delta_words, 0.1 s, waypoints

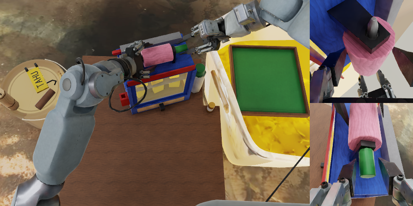R 81 697 486, -77 64 2, -27 -34 90, 33. L -5 699 462, 51 57 64, -20 -65 74, 63. Camera 969, 0 92 40, 100 0 0

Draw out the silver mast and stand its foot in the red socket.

R right 5 up 5 tipaway 0 open 2 L left 3 up 5 near 4 tipnear 1 open 1
